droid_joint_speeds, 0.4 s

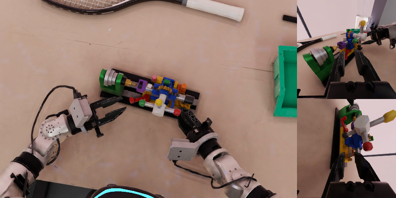R joints -40 -63 68 -15 -7 7 -12, 306 -52 62, 67 67 -33, 48 -4 88, 23. L joints -14 49 -31 11 -50 -27 -39, 292 98 85, 58 -81 4, -81 -58 2, 23. Camera 81 -19 936, 27 6 -96, 22 -98 0

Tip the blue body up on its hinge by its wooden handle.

[-0.06, 0.14, 0.01, 0.14, -0.01, 0.01, 0.03, 0.73, 0.00, 0.00, 0.00, 0.00, 0.00, 0.00, 0.00, 0.72]
